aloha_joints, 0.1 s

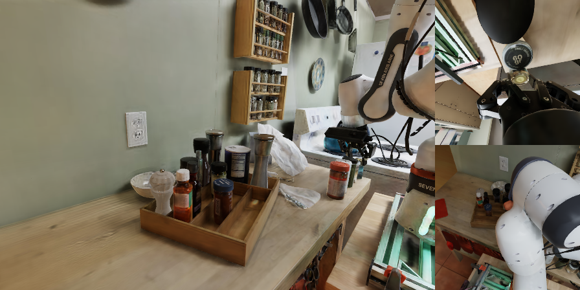R joints -72 -13 27 -169 -47 161 107, 220 -266 72, -14 -34 -93, 95 -31 -3, 52. Camera 59 753 327, 66 -71 -24, -73 -69 3
[-1.249, -0.220, 0.468, -2.950, -0.819, 2.815, 1.869, 0.58]

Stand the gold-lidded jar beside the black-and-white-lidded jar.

[-1.270, -0.202, 0.474, -2.946, -0.850, 2.852, 1.899, 0.13]
